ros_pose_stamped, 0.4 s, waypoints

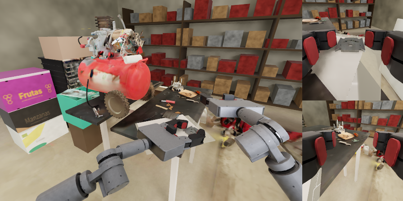R 881 -357 137, 98 -6 -19, -6 -100 0, 106. L 725 -212 30, 59 -78 -19, -80 -59 -5, 57. Base. Camera 124 0 458, 91 0 -41, 0 -100 0
right_pose: {position: {x: 0.8815, y: -0.3573, z: 0.1367}, orientation: {x: 0.772, y: -0.023, z: 0.635, w: 0.018}}
right_gripper: {position: 0.1060}
left_pose: {position: {x: 0.7253, y: -0.2124, z: 0.0299}, orientation: {x: 0.681, y: -0.363, z: 0.577, w: 0.268}}
left_gripper: {position: 0.0567}
base: {forward: 0.0000, left: 0.0000, turn_left: 0.000}

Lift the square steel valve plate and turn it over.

right_pose: {position: {x: 0.8814, y: -0.3571, z: 0.1367}, orientation: {x: 0.772, y: -0.025, z: 0.635, w: 0.017}}
left_pose: {position: {x: 0.7203, y: -0.2123, z: 0.0599}, orientation: {x: 0.677, y: -0.362, z: 0.579, w: 0.272}}
left_gripper: {position: 0.0458}
base: {forward: 0.0000, left: 0.0002, turn_left: -0.001}
